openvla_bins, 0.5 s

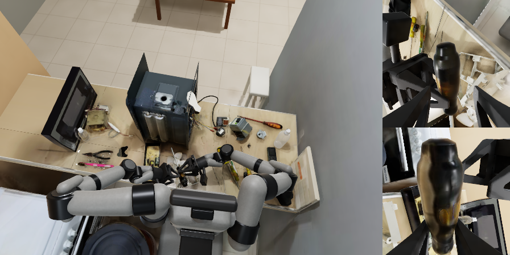R -49 215 1131, -91 41 5, -31 -60 -74, 26. L -76 232 1077, 73 30 62, -63 66 42, 44. Camera 1242, 2 -46 -89

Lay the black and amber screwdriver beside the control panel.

128 128 128 128 128 128 0 145 131 141 121 126 122 126
